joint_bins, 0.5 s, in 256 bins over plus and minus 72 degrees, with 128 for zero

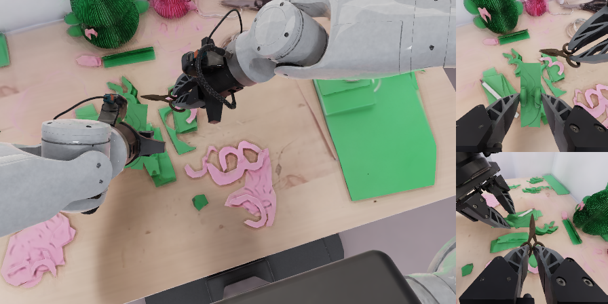R joints -3 -43 -22 -106 69 18 16, 407 18 108, 17 70 -69, 97 -22 1, 12. L joints 152 43 -127 -129 -131 11 41, 367 118 89, 39 -17 -90, -39 -92 0, 35. Camera 103 22 786, 26 -8 -96, -30 -95 0

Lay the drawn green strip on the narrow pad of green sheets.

125 124 127 131 127 126 126 0 131 128 126 131 135 128 124 96
